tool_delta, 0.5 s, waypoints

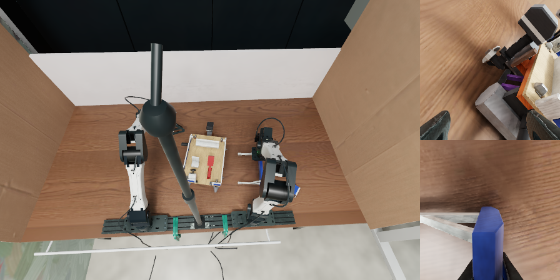R 278 954 469, 15 95 26, 99 -14 -7, 17. L -156 907 618, 92 39 7, 32 -62 -71, 62. Camera 1010, 0 86 52, 100 0 0

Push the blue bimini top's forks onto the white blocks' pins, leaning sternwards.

R517500451500503496483 L500500500500500500499
